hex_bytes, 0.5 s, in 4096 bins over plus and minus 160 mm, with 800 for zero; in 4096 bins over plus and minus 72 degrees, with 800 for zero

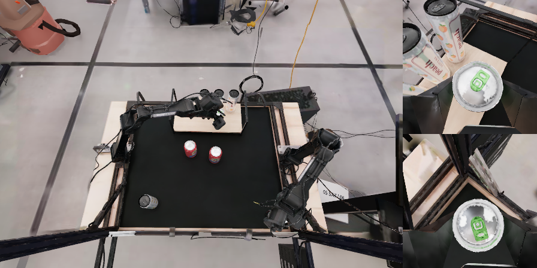R 357 914 -6, 26 91 -32, -78 0 -63, 53. L 92 859 493, 62 71 34, 48 0 -88, 53. Camera 1032, 0 92 40, 100 0 0

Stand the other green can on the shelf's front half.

9018045D380080080085078B8098717FD800803842
